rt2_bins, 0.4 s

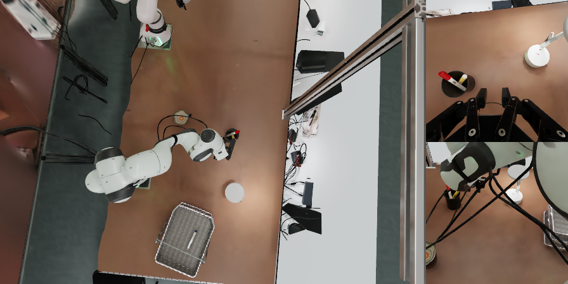R 553 209 181, 31 -15 -94, -19 -98 9, 31. Camera 498 129 1531, -1 10 -100, 99 11 0

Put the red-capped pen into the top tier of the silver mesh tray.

0 139 174 124 137 134 165 132
